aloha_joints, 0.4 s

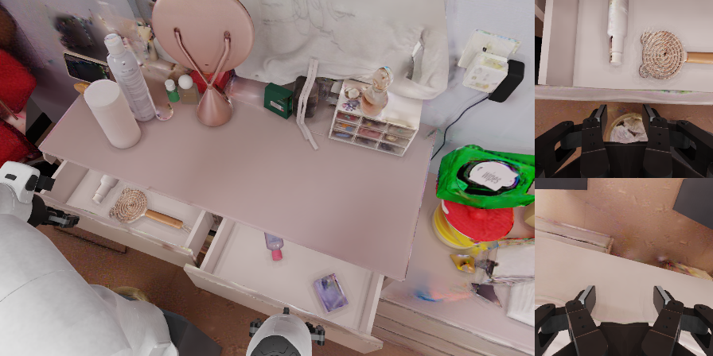R joints -25 -56 131 -148 93 155 146, 122 34 129, 29 -2 -96, -19 98 -8, 64. L joints -24 -64 126 -153 106 147 -39, 188 592 142, 31 -2 -95, 0 -100 2, 40. Camera 10 44 951, 45 14 -88, 30 -95 0
[-0.428, -1.113, 2.197, -2.674, 1.858, 2.567, -0.674, 0.47, -0.435, -0.977, 2.287, -2.587, 1.631, 2.714, 2.548, 0.76]

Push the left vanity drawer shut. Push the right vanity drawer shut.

[-0.614, -1.256, 2.157, -2.587, 1.922, 2.493, -0.860, 0.47, -0.560, -1.136, 2.283, -2.514, 1.727, 2.746, 2.391, 0.76]
